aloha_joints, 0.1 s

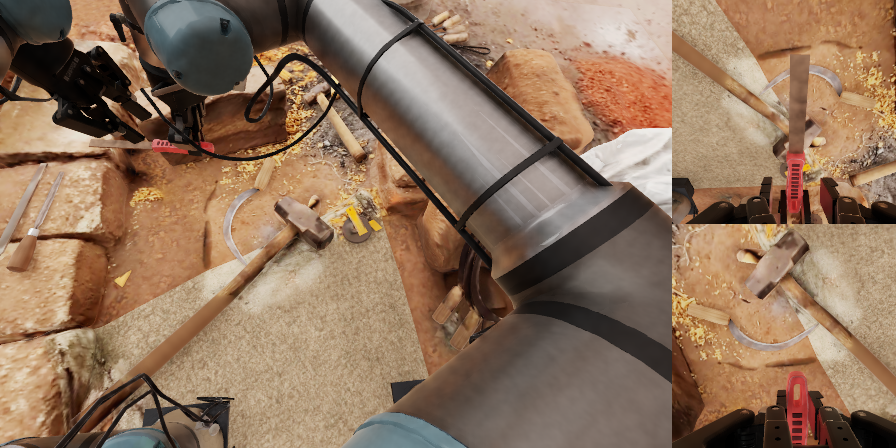R joints 117 -76 76 -94 -83 -59, 475 175 406, 1 14 -99, -100 7 0, 21. L joints 89 -91 89 -87 -118 94, 478 250 450, -4 -47 -88, 100 -7 0, 43. Camera 87 4 844, 45 -11 -89, -10 -99 7
[1.560, -1.580, 1.557, -1.510, -2.061, 1.641, 0.49, 2.040, -1.323, 1.326, -1.649, -1.456, -1.021, 0.24]

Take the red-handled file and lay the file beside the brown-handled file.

[1.560, -1.580, 1.557, -1.510, -2.061, 1.641, 0.49, 2.056, -1.307, 1.253, -1.593, -1.457, -1.004, 0.00]
